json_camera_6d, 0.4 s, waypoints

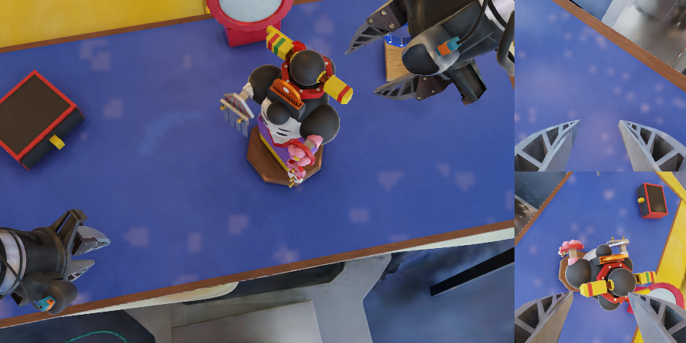R 127 -113 590, -52 21 83, -58 -80 -16, 46. L -231 115 777, 41 9 91, -60 77 20, 33. Camera 1036, 0 -34 -94
{"right": {"position": [0.127, -0.113, 0.590], "rotation": [-0.629, 0.561, -0.538, -0.579, -0.800, -0.156], "gripper": 0.046}, "left": {"position": [-0.231, 0.115, 0.777], "rotation": [0.686, 0.630, -0.366, -0.604, 0.772, 0.197], "gripper": 0.033}}

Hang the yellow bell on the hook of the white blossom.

{"right": {"position": [0.127, -0.113, 0.590], "rotation": [-0.630, 0.560, -0.538, -0.579, -0.800, -0.156], "gripper": 0.046}, "left": {"position": [-0.293, 0.133, 0.775], "rotation": [0.475, 0.869, -0.140, -0.870, 0.488, 0.076], "gripper": 0.033}}
